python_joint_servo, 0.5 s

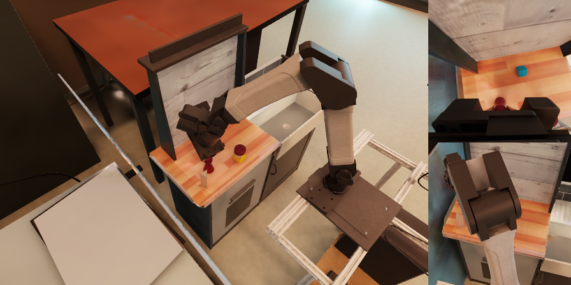R joints 37 112 71 -30 21 44, 333 212 68, 46 -10 -88, -19 -98 2, 27. Camera -52 532 735, 48 -43 -76, -67 -74 0
arm.servo_j([0.652, 1.956, 1.244, -0.527, 0.372, 0.771])
arm.gripper.move(0.027)

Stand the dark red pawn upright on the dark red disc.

arm.servo_j([0.464, 1.526, 1.081, -0.692, 0.311, 0.612])
arm.gripper.move(0.000)
